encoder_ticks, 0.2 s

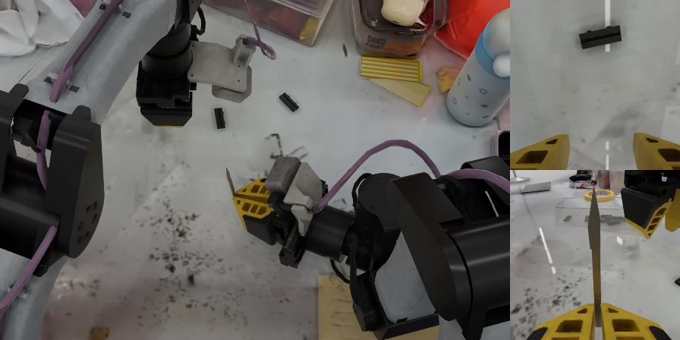R joints 13 117 19 81 -49 -12, 300 -30 59, 43 88 -19, 90 -44 -2, 4. L joints -21 141 127 -76 0 71, 442 57 51, -2 0 -100, -100 3 2, 43. Camera -2 0 866, 39 -5 -92, -3 -100 4
2201,3379,2264,2965,1486,1909,4,1806,3657,3489,1182,2051,2851,43

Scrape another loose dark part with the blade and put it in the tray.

2201,3379,2264,2965,1486,1909,0,1775,3684,3540,1157,2053,2748,44
